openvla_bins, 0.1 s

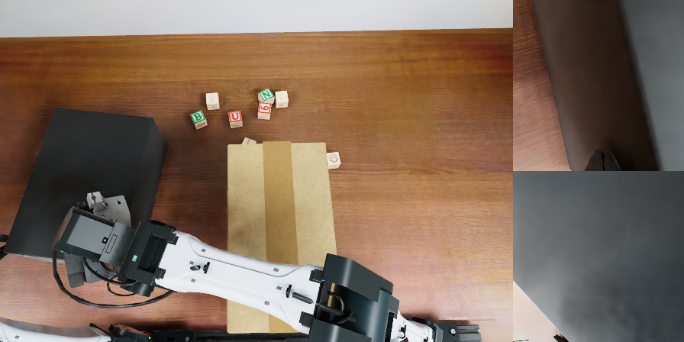R -270 149 639, -59 21 78, 78 -13 62, 92. L -458 134 680, 49 -9 87, 87 16 -47, 0. Camera 785, 0 -35 -94

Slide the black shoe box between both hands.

134 120 130 129 131 125 255 123 123 129 131 127 126 0
